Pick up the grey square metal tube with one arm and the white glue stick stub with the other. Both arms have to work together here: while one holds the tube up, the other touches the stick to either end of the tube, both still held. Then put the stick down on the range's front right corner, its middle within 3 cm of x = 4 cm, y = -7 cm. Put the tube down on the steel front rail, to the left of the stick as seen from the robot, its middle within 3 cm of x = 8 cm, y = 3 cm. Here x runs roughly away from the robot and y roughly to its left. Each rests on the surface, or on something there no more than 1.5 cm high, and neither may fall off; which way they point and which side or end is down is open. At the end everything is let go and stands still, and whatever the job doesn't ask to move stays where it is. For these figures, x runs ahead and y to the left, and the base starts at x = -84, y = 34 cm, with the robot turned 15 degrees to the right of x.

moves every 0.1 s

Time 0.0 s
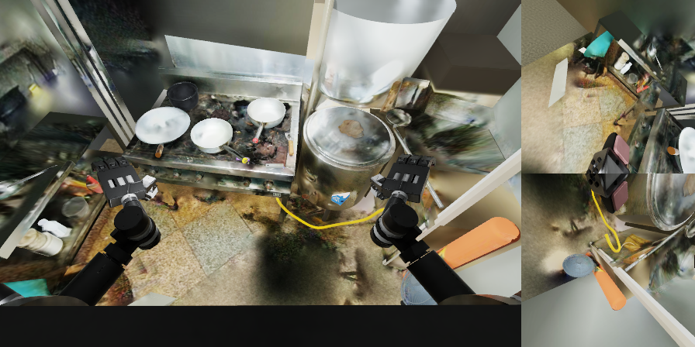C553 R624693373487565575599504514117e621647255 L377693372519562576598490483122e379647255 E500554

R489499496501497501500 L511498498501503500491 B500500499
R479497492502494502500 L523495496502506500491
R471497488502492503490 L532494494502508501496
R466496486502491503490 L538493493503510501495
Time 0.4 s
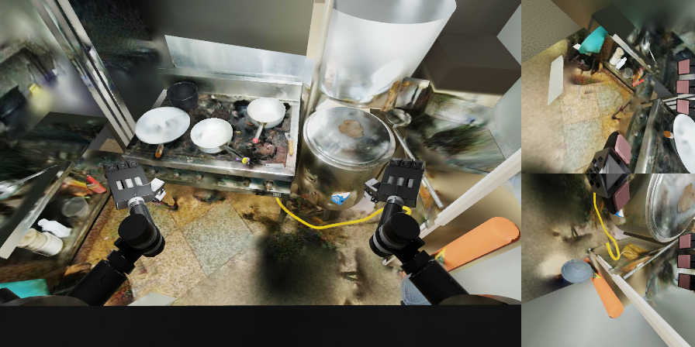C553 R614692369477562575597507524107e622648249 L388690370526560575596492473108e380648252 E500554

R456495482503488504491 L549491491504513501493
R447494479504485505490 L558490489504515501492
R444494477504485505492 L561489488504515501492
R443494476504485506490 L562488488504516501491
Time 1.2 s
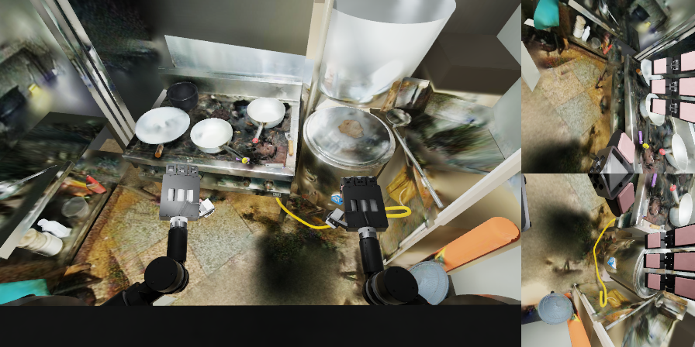C553 R567686352437546563576516564067e625649234 L438681361556552564575500434075e385650246 E500554

R442493477504484505491 L563488489505516502492
R442493477504484505490 L562488490504516502491
R444493478504485505491 L561487490505516501495e519500497
R444493478504485505491 L560487489505515501493e522500494
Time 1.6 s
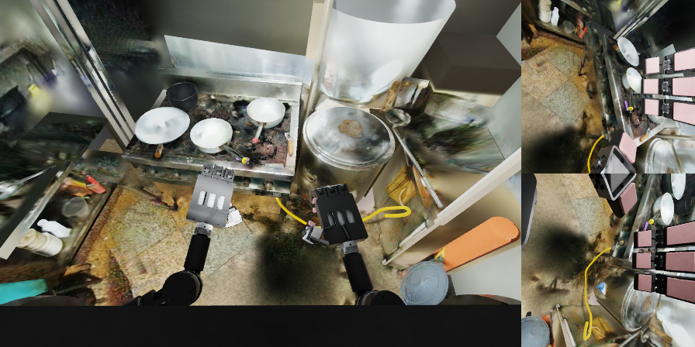C553 R538682340418534546554517583048e623650234 L470675356572549550553509415060e391649247 E500554

R454495482504487504500e488502494 L549491490503512501500
R464496486503490503500e486502490 L541492493503510501500
R471498488502492502490 L533493495503509501490
R475497490502493502490 L527493496502507500490e514499493
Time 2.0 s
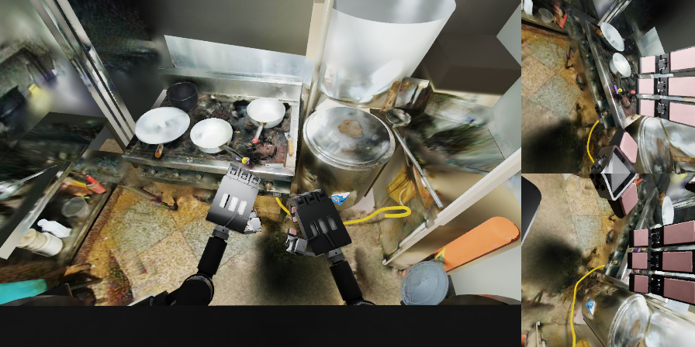C553 R523680334410528534539516591038e619650233 L487671353578548540539513409050e396649249 E500554

R487498495501497501500e493501495 L514496498501503500500e512500489
R498500499e494501492 L502501499
hold
hold
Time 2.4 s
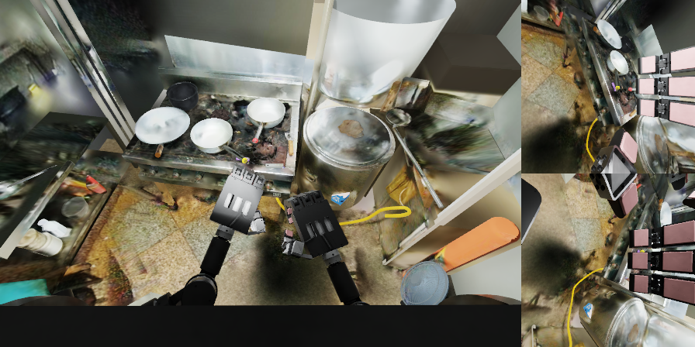C553 R521680333410528533538515591038e618651232 L489671352578548539538513408050e399649247 E500554

hold
R500507500e500507500 L501506500e500507500
R500514500e500514500 L501513500e500514500
R500517500e500518500 L500518500e499518500
R500517500e500517500 L500518500e499518500
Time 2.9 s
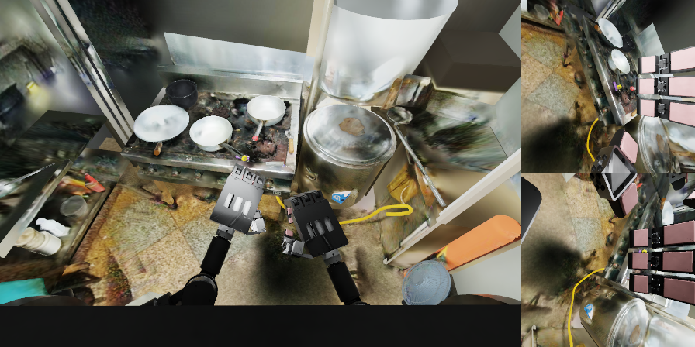C553 R521680333410528533538515591038e618651232 L489671352578548539538513408050e399649247 E500554

R500518500e500517500 L500517500e499517500
R500518500e500517500 L500517500e499517500
R500517500e500518500 L500517500e500518500
R500517500e500518500 L500517500e500518500
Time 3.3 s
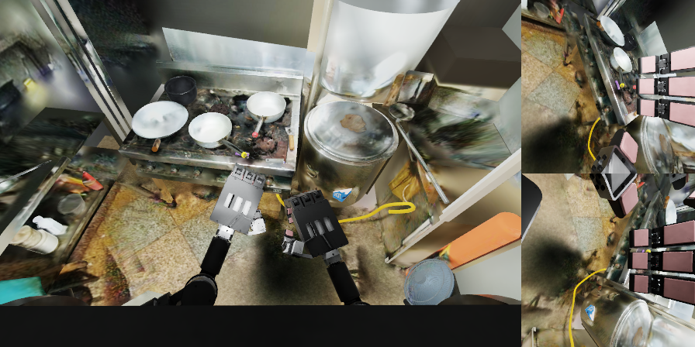C553 R521680333410528533538515591038e618651232 L489671352578548539538514408050e398649247 E500554

R500518500e500517500 L500518500e500518500
R500518500e500517500 L500518500e500517500
R500518500e500517500 L500518500e500518500
R499517500e500518500 L500517500e500518500
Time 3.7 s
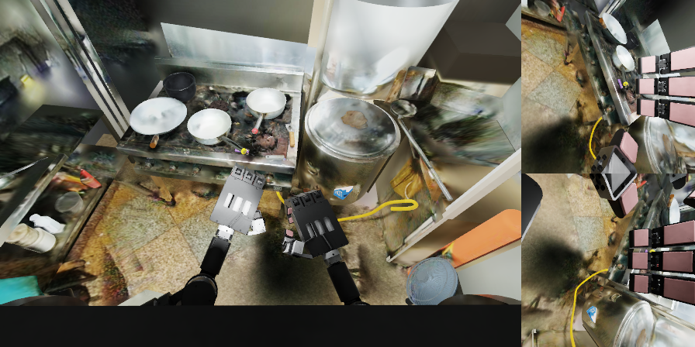C553 R521680333410528533538515591038e618650232 L489671352578548539538514408050e398649247 E500554

R499517500e500518500 L500517500e500518500
R500518500e500517500 L500518500e500517500
R500518500e500517500 L500518500e500517500
R500517500e500518500 L500517500e500518500
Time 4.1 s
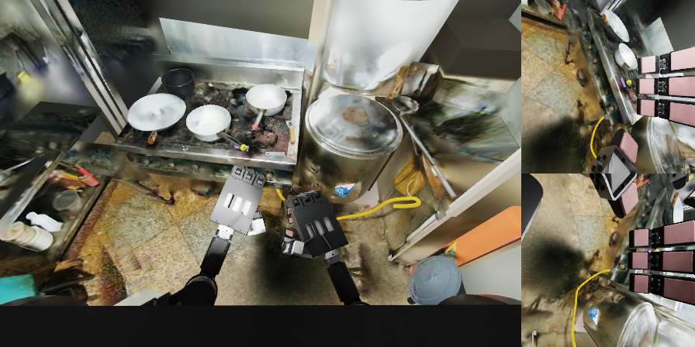C553 R521680333410528533538515591038e618651232 L489671352578548539538514408050e398649247 E500554

R500517500e501518500 L500517500e500518500
R500517500e500517500 L500518500e500518500
R500517500e500517500 L500518500e500517500
R500518500e500517500 L500518500e500518500
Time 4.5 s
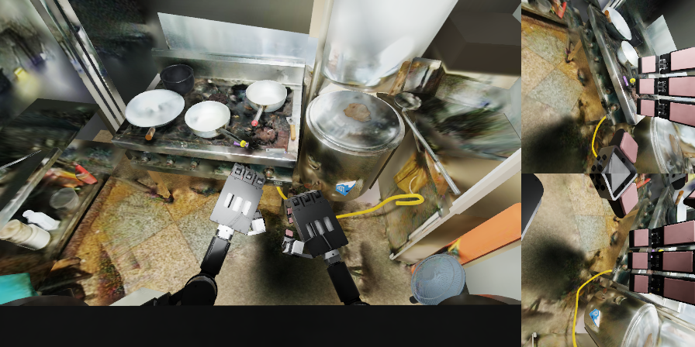C553 R521680333410528533538515591038e618651232 L489671352578548539538514408050e398649247 E500554

R500518500e500518500 L500517500e500518500
R500518500e500518500 L500517500e500518500
R500517500e500517500 L500518500e500517500
R500517500e500517500 L500518500e500517500
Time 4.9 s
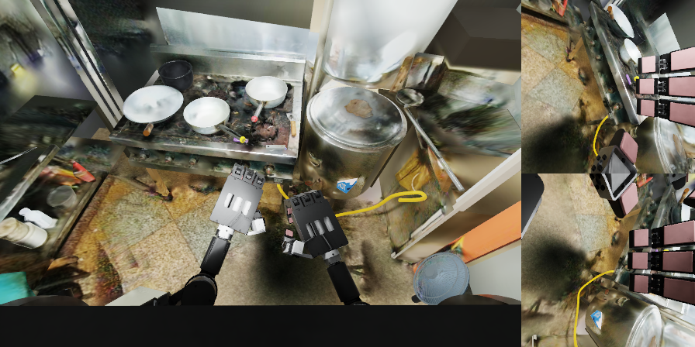C553 R521680333410528533538515591038e618651232 L489671352578548539538513408050e398649247 E500554

R500518500e500518500 L500517500e500518500
R500518500e500518500 L500517500e500518500
R500517500e500517500 L500518500e500518500
R500517500e500517500 L500518500e500517500
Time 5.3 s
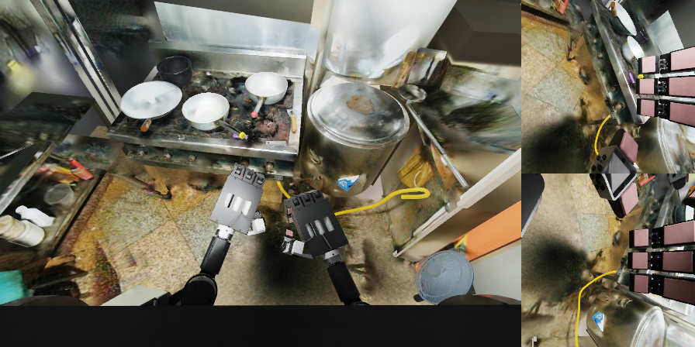C553 R521680333410528533538515591038e618651232 L489671352578548539538514408050e398649247 E500554

R500518500e500517500 L500518500e500518500
R500518500e500518500 L501517500e500518500
R500517500e500518500 L501517500e500518500
R500517500e500517500 L500518500e500518500
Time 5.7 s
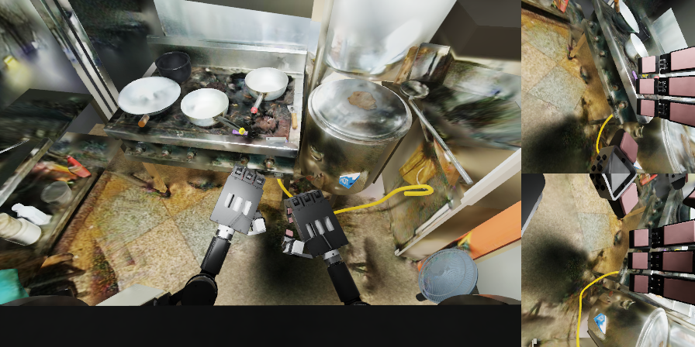C553 R521680333410528533538515591038e618651232 L489671352578548539538513408050e399649247 E500554

R500518500e500517500 L500518500e499517500
R500518500e500517500 L500517500e500517500
R500517500e500518500 L500517500e500518499
R500511500e500512500 L500511500e500512499
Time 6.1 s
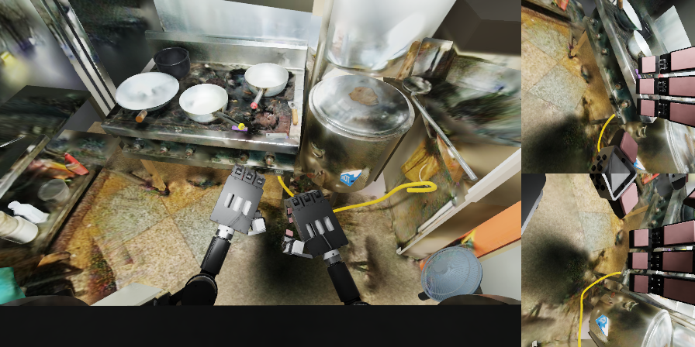C553 R521680333410528533538515591038e618650232 L489671352578548539538514408050e399648247 E500554

R499506500e500505500 L500506500e499506500
R500503500e500503500 L500503500e499503500
R500503500e501504500 L500502500e499504500
R500503500e501505500 L500503500e499505500
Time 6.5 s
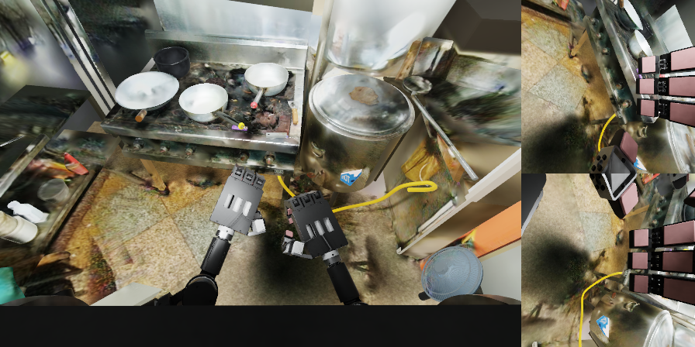C553 R521680333410528533538515591038e618650232 L489672352578548539538513408050e399649247 E500554

R500502500e501506499 L500503500e499506500
R500503500e500505500 L500503500e500505500
R500503500e500504500 L500503500e500504499
R500503500e500505500 L500503500e500505500
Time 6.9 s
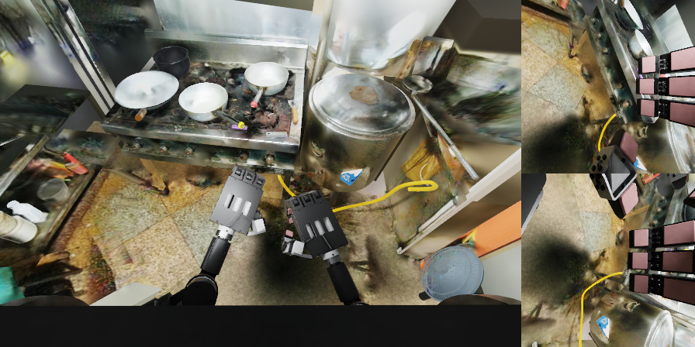C553 R521680333410528533538515591038e618650232 L489671352578548539538514408050e399649247 E500554

R500503500e501506500 L500503500e499506500
R500504500e500504500 L500504500e500504500
R500503500e500503500 L500503500e500503500
R500503500e500504500 L500503500e499504500
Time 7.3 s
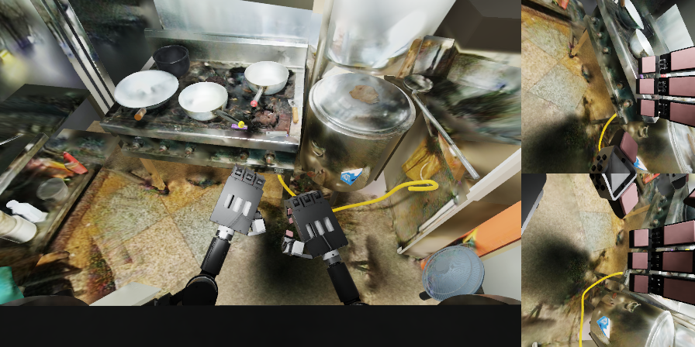C553 R521681333410528533538515591038e618651232 L489672352578548539538513408050e399649247 E500554

Re501504500 Le499504500
Re501504500 Le499504500
Re501504499 Le499504500
Re501504499 Le499504499
Re501504500 Le499504499
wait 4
B505499500
B510499500
B515498499
B519498499
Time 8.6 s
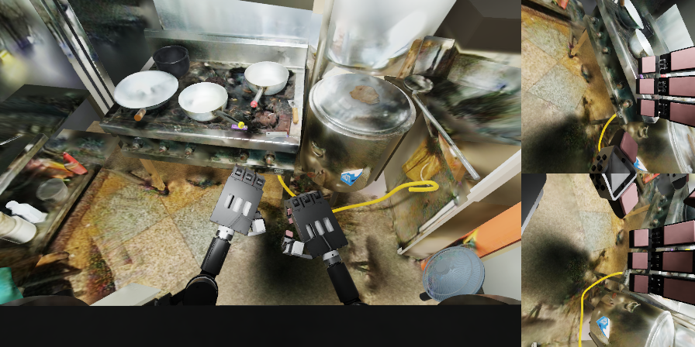C553 R521681333410528533538515591038e618651232 L489672352578548539538514408050e399649247 E500554

B521497499
B521496499
B521496499
B521495499
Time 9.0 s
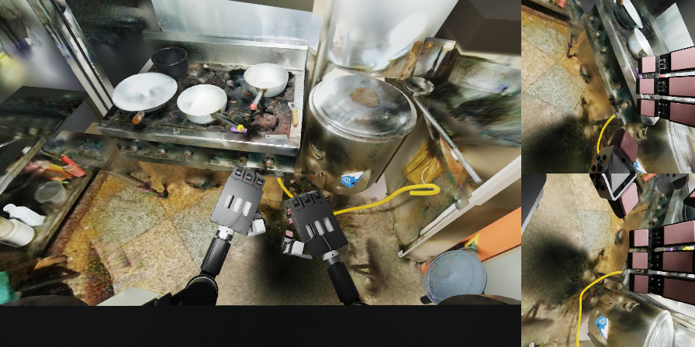C553 R521681333410528533538515591038e618651232 L489672352578548539538514408050e399649247 E500554

B521495500
B522495499
B522495499
B522496499
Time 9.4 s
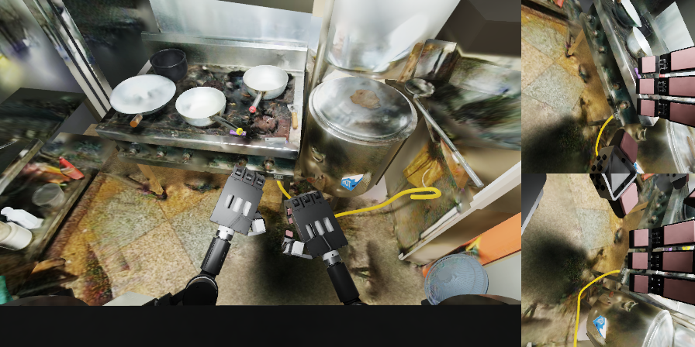C553 R521681333410528533538515591038e618651232 L489672352578548539538514408050e399649247 E500554

B522496499
B521496499
B521495499
B521495499
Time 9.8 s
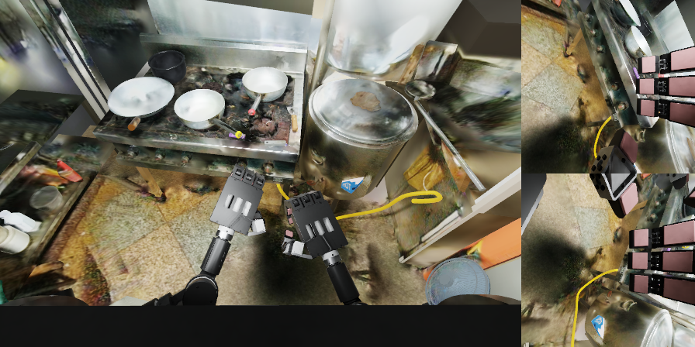C553 R521681333410528533538515591038e618651232 L489672352578548539538514408050e399649247 E500554

B521495500
B522495499
B522495499
B522495499
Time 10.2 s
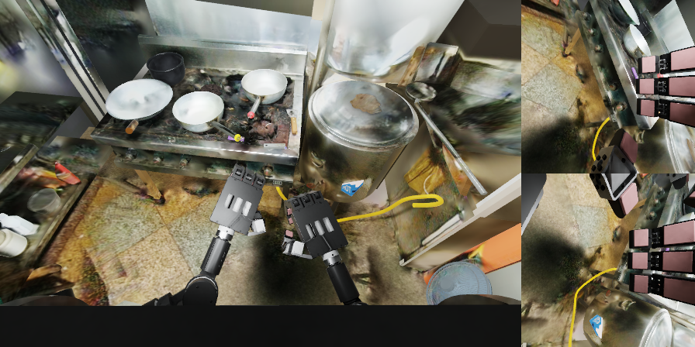C553 R521681333410528533538515591038e618651232 L489672352578548539538514408050e399649247 E500554

B522495499
B522496499
B521496499
B521496499
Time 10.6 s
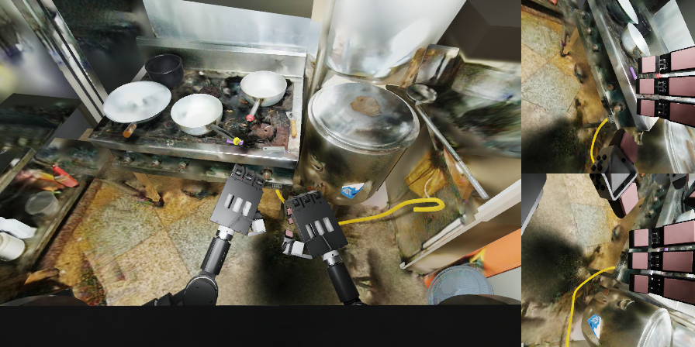C553 R521681333410528533538515591038e618651232 L489672352578548539538514408050e399649247 E500554

B521495499
B521495500
B522495500
B522495499
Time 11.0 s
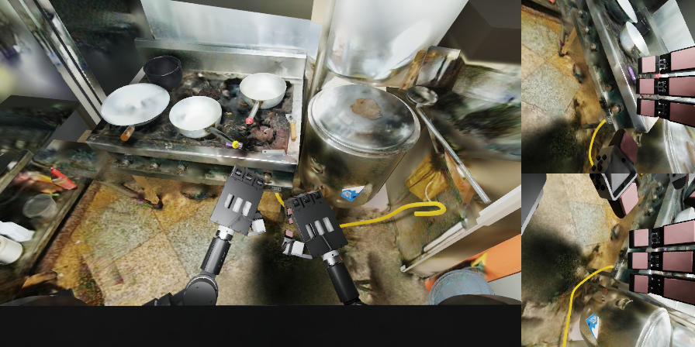C553 R521681333410528533538515591038e618651232 L489672352578548539538514408050e399649247 E500554

B522495499
B522495499
B521496499
B521496499
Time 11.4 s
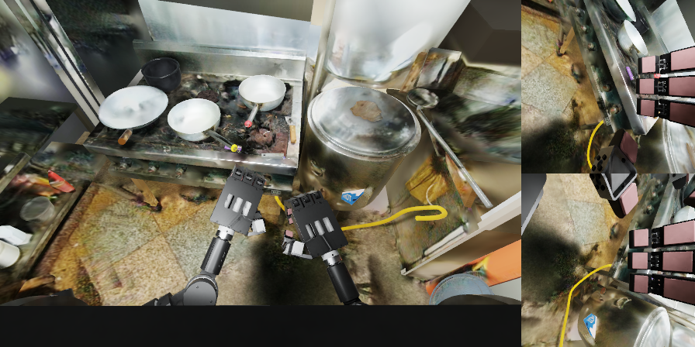C553 R521681333410528533538515591038e618651232 L489672352578548539538514408050e399649247 E500554

B521496499
B521495499
B522495499
B522495499
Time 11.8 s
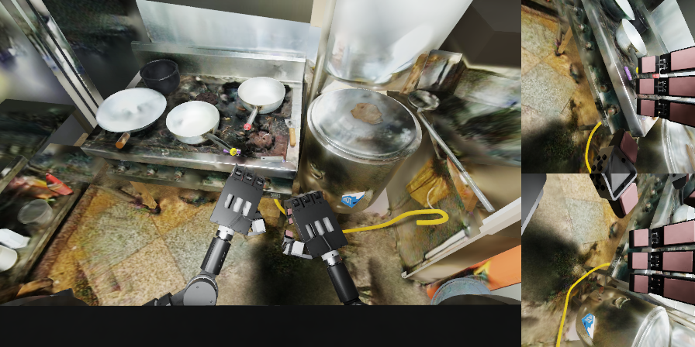C553 R521681333410528533538515591038e618651232 L489672352578548539538514408050e399649247 E500554

B522495500
B522495499
B521495499
B521496499
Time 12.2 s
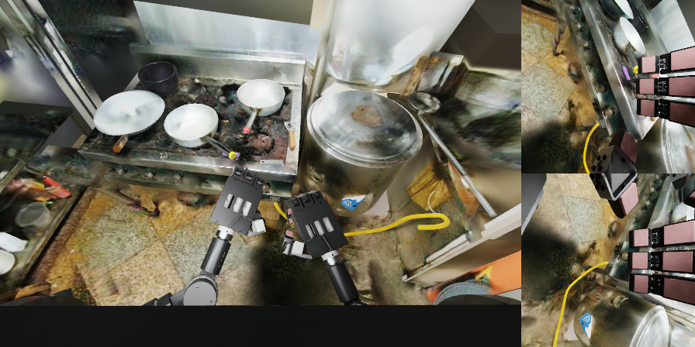C553 R521681333410528533538515591038e618651232 L489672352578548539538514408050e399649247 E500554

B521496499
B521496499
B522495499
B522495499
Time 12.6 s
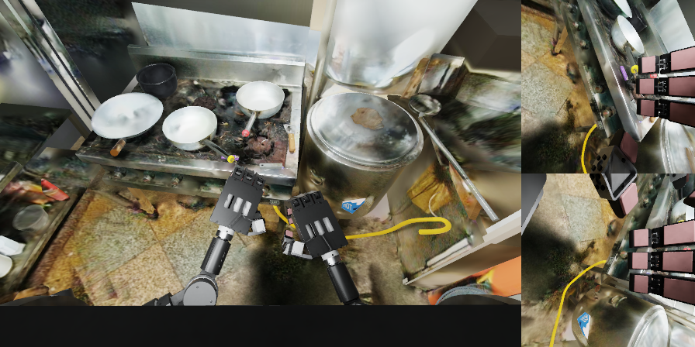C553 R521681333410528533538515591038e618651232 L489672352578548539538514408050e399649247 E500554

B522495499
B522495500
B521495500
B521495499
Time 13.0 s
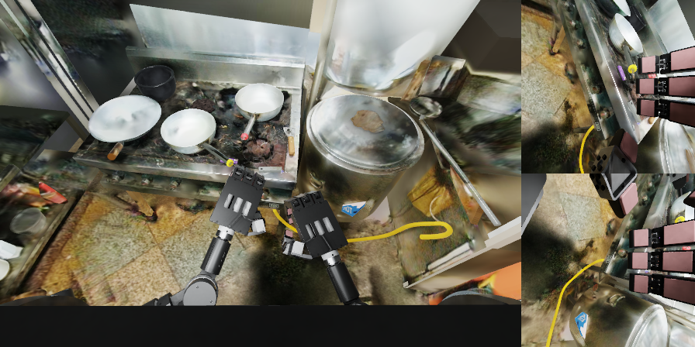C553 R521681333410528533538515591038e618651232 L489672352578548539538514408050e399649247 E500554

B521496499
B521496499
B522496499
B522495499
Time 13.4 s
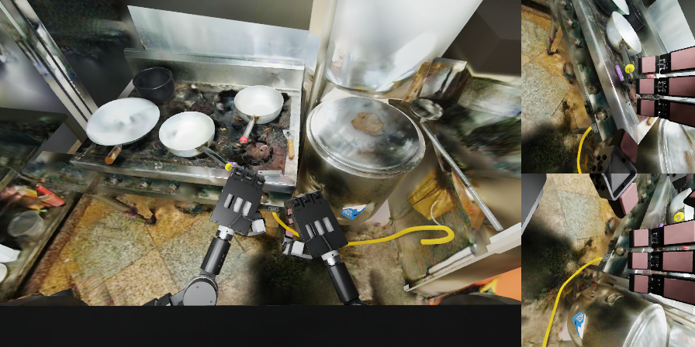C553 R521681333410528533538515591038e618651232 L489672352578548539538514408050e399649247 E500554

B522495499
B522495500
B522495499
B521495499
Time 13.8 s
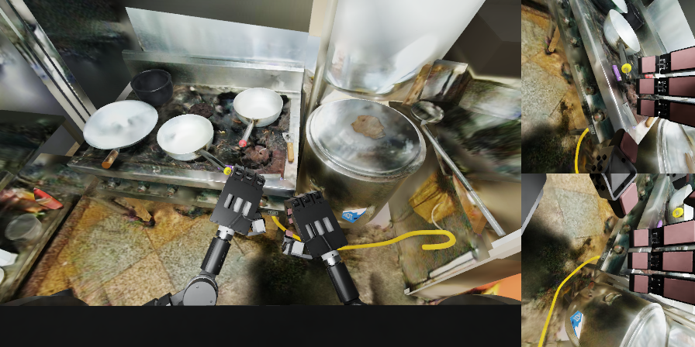C553 R521681333410528533538515591038e618651232 L489672352578548539538514408050e399649247 E500554

B521495499
B521496499
B521496499
B522496499
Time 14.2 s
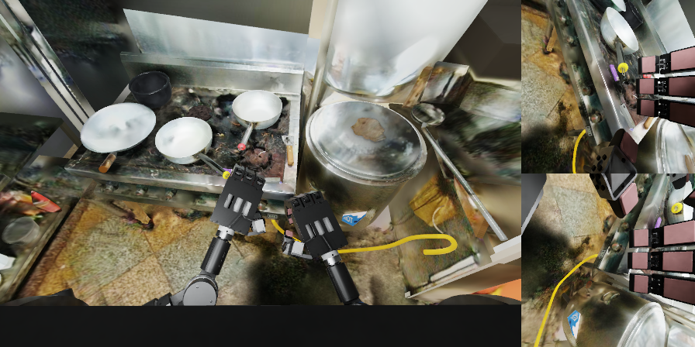C553 R521681333410528533538515591038e618651232 L489672352578548539538514408050e399649247 E500554

B522495499
B522495499
B522495499
B521495499
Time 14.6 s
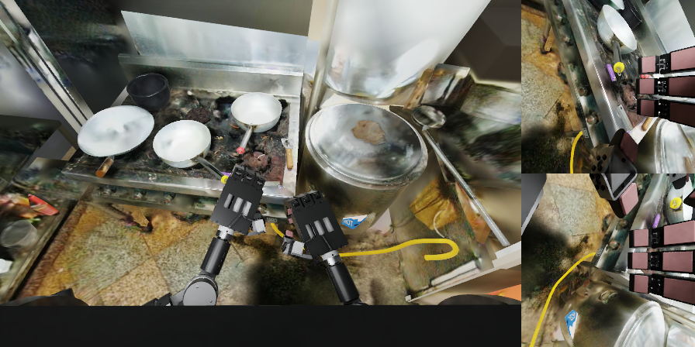C553 R521681333410528533538515591038e618651232 L489672352578548539538514408050e399649247 E500554

B521496500
B521496500
B521496499
B522495499
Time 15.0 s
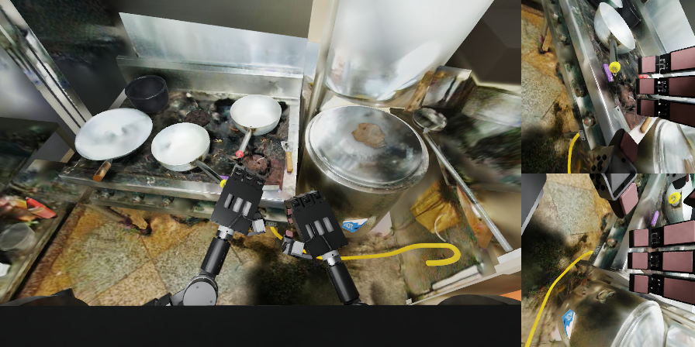C553 R521681333410528533538515591038e618651232 L489672352578548539538514408050e399649247 E500554

B522495499
B522495499
B522495499
B521495499
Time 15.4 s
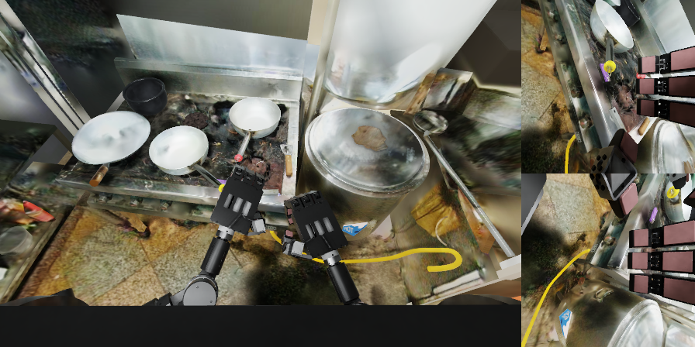C553 R521681333410528533538515591038e618651232 L489672352578548539538514408050e399649247 E500554

B521495499
B521495499
B521496500
B522496500
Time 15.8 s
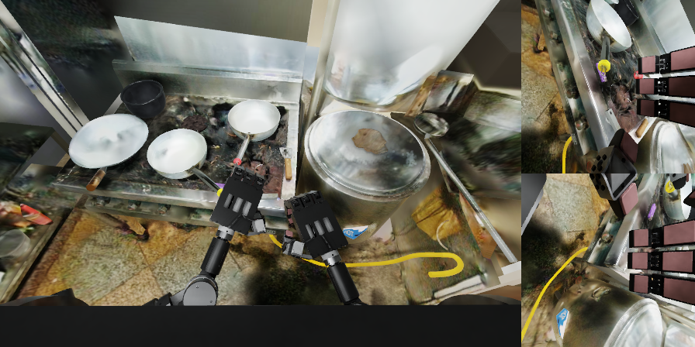C553 R521681333410528533538515591038e618651232 L489672352578548539538514408050e399649247 E500554

B522496499
B522495499
B522495499
B522495499
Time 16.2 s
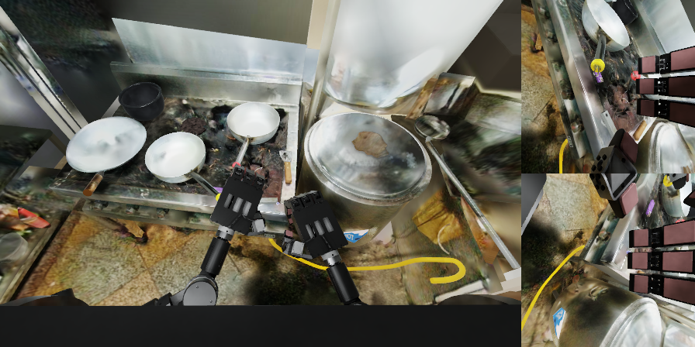C553 R521681333410528533538515591038e618651232 L489672352578548539538514408050e399649247 E500554

B521495499
B521495499
B521496500
B521496499
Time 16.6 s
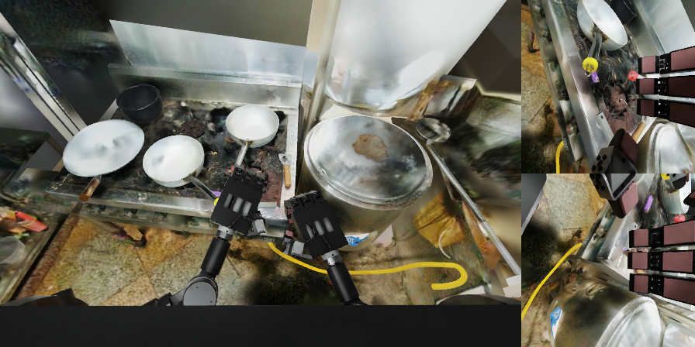C553 R521681333410528533538515591038e618651232 L489672352578548539538514408050e399649247 E500554

B522496499
B522495499
B522495499
B522495499
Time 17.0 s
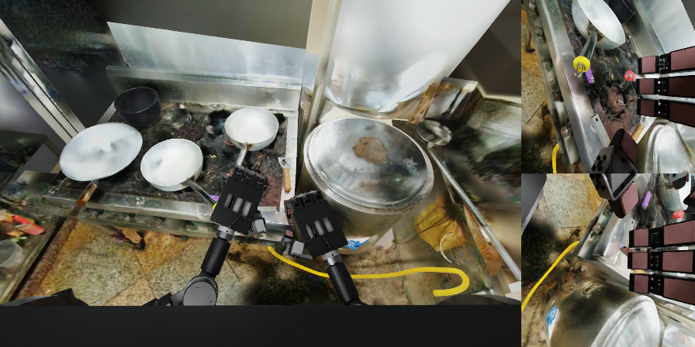C553 R521681333410528533538515591038e618651232 L489672352578548539538514408050e399649247 E500554

B521495499
B521495499
B521496500
B521496499
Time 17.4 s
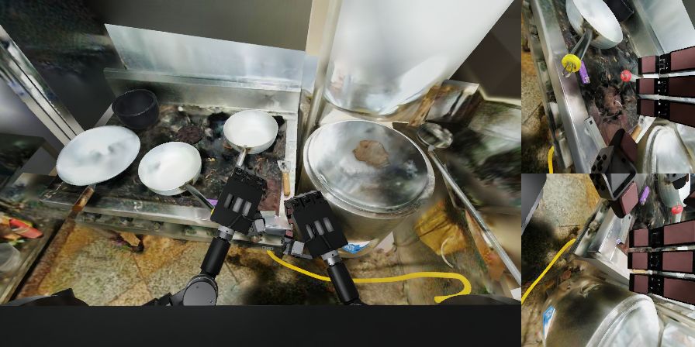C553 R521681333410528533538515591038e618651232 L489672352578548539538514408050e399649247 E500554

B522496499
B522495499
B522495499
B522495499
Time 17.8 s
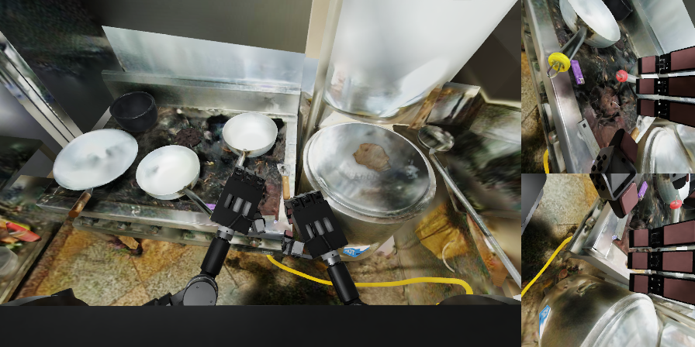C553 R521681333410528533538515591038e618651232 L489672352578548539538514408050e399649247 E500554

B522495499
B521495500
B521496500
B521496499
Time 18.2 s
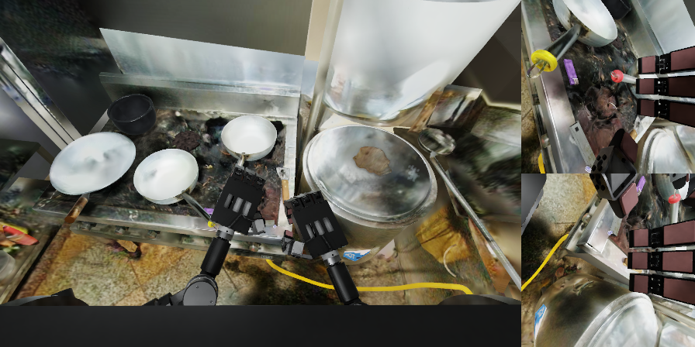C553 R521681333410528533538515591038e618651232 L489672352578548539538514408050e399649247 E500554

B521496499
B517496499
B512496500
B507497500
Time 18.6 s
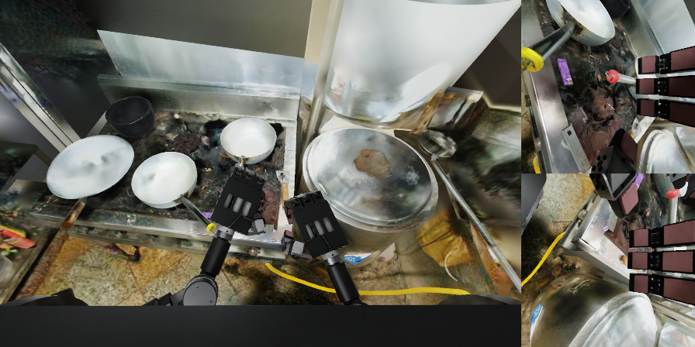C553 R521681333410528533538515591038e618651232 L489672352578548539538514408050e399649247 E500554

hold
hold
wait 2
L503503497498502501500
L506506493497504502500
